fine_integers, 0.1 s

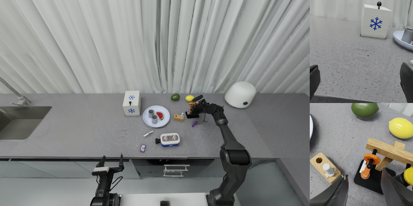R 504 -249 150, 66 24 -71, 45 -89 11, 38. L 194 290 86, 98 1 -18, 2 -100 7, 99. Camera -64 31 822, 69 0 -73, -2 -100 -2
50372,-24900,14973,-27524,-7210,-11572,3805,19436,28951,8596,23763,916,19909,9880

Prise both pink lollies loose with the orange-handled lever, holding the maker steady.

50432,-24921,14722,-27558,-7168,-11515,3780,19440,28949,8579,23762,922,19904,9880
